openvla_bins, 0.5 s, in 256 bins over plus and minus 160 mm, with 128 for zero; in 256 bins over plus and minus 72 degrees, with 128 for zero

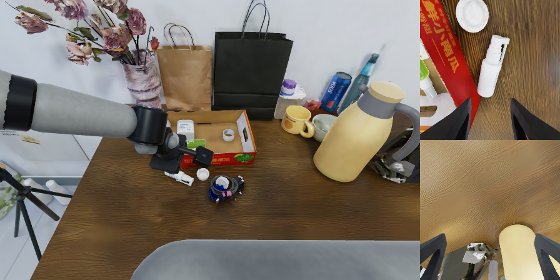R 397 72 340, -1 70 71, -86 -36 35, 89. L -103 71 585, -1 52 86, -21 83 -51, 39. Base. Camera 554, 1 -70 -71

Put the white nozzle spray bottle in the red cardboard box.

128 128 128 128 128 128 253 129 136 142 128 130 131 116 128 128 128
